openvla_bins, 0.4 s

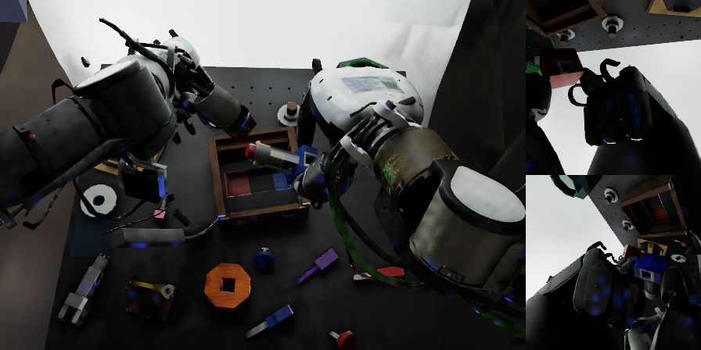R 45 -14 574, -77 24 59, -6 90 -44, 32, tips 40 99 67, 43 41 73, 23 74 2, 36 73 -13, 47 71 -29. L -42 -76 666, 79 6 61, -51 -47 72, 32, tips 35 -100 77, 32 -40 80, 25 -73 17, 41 -70 5, 56 -67 -8. Camera 701, 0 -46 -89

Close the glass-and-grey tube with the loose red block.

128 128 128 128 128 128 0 128 128 128 128 128 128 128 128 128 128 128 128 128 128 128 122 124 108 104 142 77 0 128 128 128 128 128 128 128 128 128 128 128 128 128 128 128
